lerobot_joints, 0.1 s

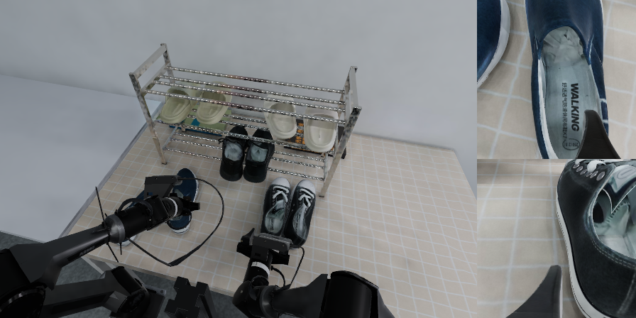R joints 80 114 -49 96 -67 -36, 249 -14 74, 92 -4 -40, -1 -100 7, 83. L joints -25 62 -30 35 34 -63, 260 263 116, 58 9 -81, 24 -97 7, 39. Camera -96 -20 789, 65 18 -74, 27 -96 0
{"right_j1.pos": 80.2, "right_j2.pos": 114.4, "right_j3.pos": -48.7, "right_j4.pos": 95.9, "right_j5.pos": -66.7, "right_j6.pos": -36.1, "right_grip.pos": 83, "left_j1.pos": -24.7, "left_j2.pos": 62.2, "left_j3.pos": -30.4, "left_j4.pos": 34.6, "left_j5.pos": 34.1, "left_j6.pos": -63.5, "left_grip.pos": 39}

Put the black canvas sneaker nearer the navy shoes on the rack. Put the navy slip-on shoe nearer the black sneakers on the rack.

{"right_j1.pos": 79.7, "right_j2.pos": 114.7, "right_j3.pos": -48.9, "right_j4.pos": 95.4, "right_j5.pos": -66.7, "right_j6.pos": -35.9, "right_grip.pos": 83, "left_j1.pos": -24.5, "left_j2.pos": 62.6, "left_j3.pos": -30.0, "left_j4.pos": 35.1, "left_j5.pos": 33.3, "left_j6.pos": -63.9, "left_grip.pos": 38}
